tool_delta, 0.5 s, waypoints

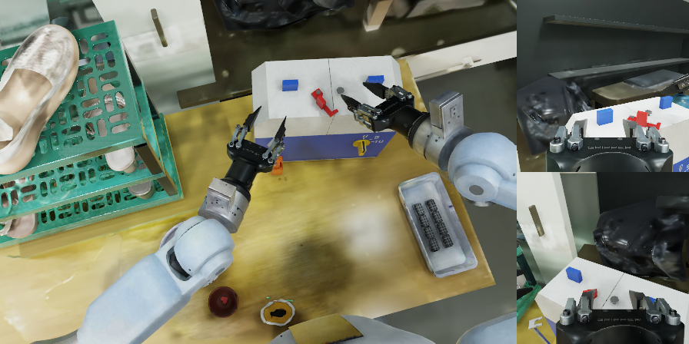R 186 790 386, -48 56 68, 84 6 54, 50. L 26 811 345, 39 21 89, 92 -1 -40, 52. Camera 1178, 0 96 27, 100 0 0

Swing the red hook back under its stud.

R479465528497492495501 L497500496500499500501
